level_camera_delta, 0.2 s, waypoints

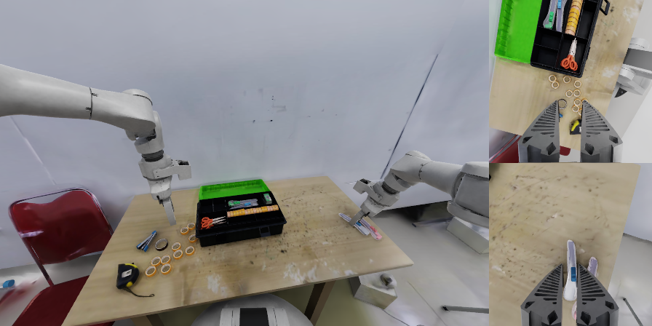R 504 652 581, -13 97 21, 87 1 50, 33. L -266 485 465, 0 100 0, 42 0 -91, 57. Base. Camera 672, 0 50 87, 100 1 0

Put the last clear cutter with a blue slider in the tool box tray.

R501500500500499499490 L500500500500499502501 B500500500
